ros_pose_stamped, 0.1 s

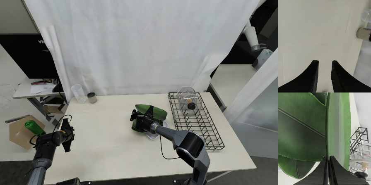R 381 -110 185, 61 -32 -72, 65 -32 69, 2. L 243 346 237, 57 11 -81, 80 14 58, 19. Camera -98 -7 913, 70 -3 -72, -2 -100 3
right_pose: {position: {x: 0.3808, y: -0.1105, z: 0.1854}, orientation: {x: 0.788, y: 0.490, z: 0.191, w: 0.320}}
right_gripper: {position: 0.0020}
left_pose: {position: {x: 0.2427, y: 0.3457, z: 0.2374}, orientation: {x: 0.611, y: 0.731, z: 0.236, w: 0.193}}
left_gripper: {position: 0.0188}

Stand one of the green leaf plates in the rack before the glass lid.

right_pose: {position: {x: 0.3819, y: -0.1115, z: 0.1885}, orientation: {x: 0.789, y: 0.487, z: 0.194, w: 0.321}}
right_gripper: {position: 0.0000}
left_pose: {position: {x: 0.2429, y: 0.3460, z: 0.2375}, orientation: {x: 0.610, y: 0.732, z: 0.236, w: 0.193}}
left_gripper: {position: 0.0189}
